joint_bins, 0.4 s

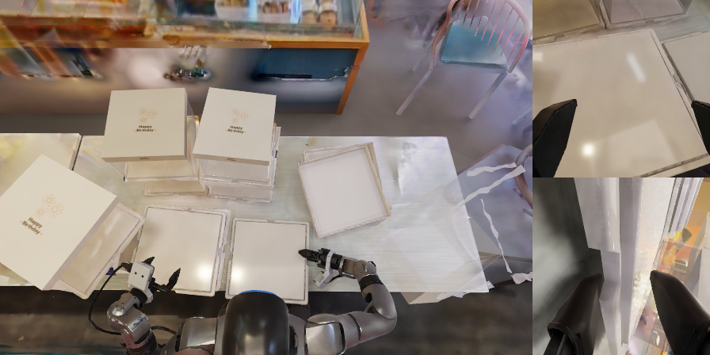R joints -23 -64 40 18 -76 -43 -37, 226 -136 28, 29 85 -44, 6 44 89, 34. L joints 17 39 72 -47 -19 75 -78, 165 274 191, 76 -34 -56, -36 -93 7, 82. Camera 59 -10 1056, 40 0 -92, 0 -100 0

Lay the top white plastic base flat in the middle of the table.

154 113 115 110 149 147 150 106 128 128 128 128 128 128 128 255
